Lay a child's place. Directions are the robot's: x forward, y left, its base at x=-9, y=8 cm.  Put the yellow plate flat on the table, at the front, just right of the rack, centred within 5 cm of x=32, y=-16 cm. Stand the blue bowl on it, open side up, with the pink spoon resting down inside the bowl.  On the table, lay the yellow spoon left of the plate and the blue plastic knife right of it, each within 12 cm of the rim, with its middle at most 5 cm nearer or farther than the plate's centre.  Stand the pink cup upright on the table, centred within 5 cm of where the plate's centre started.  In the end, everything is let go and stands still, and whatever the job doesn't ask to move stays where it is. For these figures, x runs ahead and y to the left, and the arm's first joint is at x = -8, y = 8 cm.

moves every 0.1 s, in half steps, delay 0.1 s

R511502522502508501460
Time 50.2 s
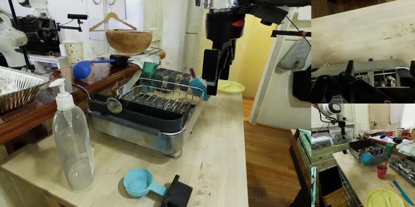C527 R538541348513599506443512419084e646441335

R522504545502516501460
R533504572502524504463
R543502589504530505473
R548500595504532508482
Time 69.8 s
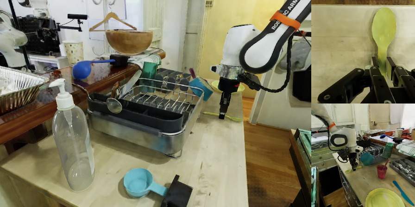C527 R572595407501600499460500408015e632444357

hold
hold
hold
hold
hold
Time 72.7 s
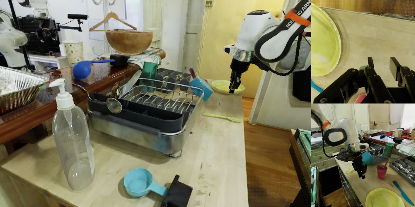C527 R597581449506596527473528408028e641443358

R525506566509500494500
R522504559508500496500
R523502558508500496500
R523502555508500496500
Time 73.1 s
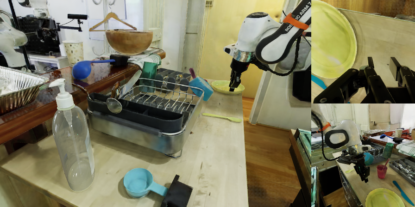C527 R600581456507595531476532408028e640444363

R522502549508500496500
R518502544507502497500
R517502541505502496500
R517502539505502496500
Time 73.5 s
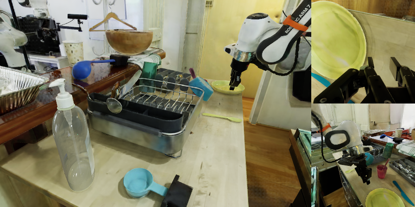C527 R602581460508594534477535409028e640445365

R519502540505502496500
R518504537
R516504533
R512502528
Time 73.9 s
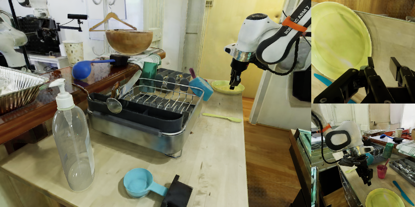C527 R603581462509593535478536409028e640445366

R510502524
R511502522
R510502521
R510502521
R510500521
R510500521
R510500521
R510502521
R511502520
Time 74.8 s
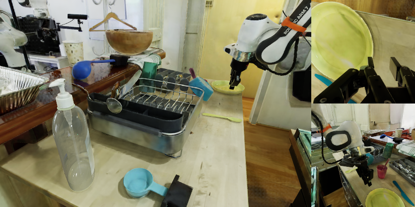C527 R603582463509593535477536409028e640446367

R509502519
R509502516
R509502516
R508500513
R508500513
R508500513
R508500513
R508500513
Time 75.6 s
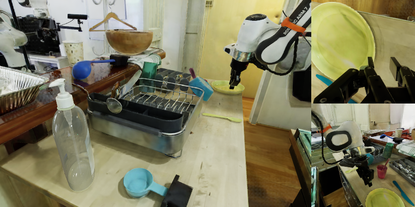C527 R603582464509593535477536410028e639446367

R506502512
R504502508
R502502504
hold
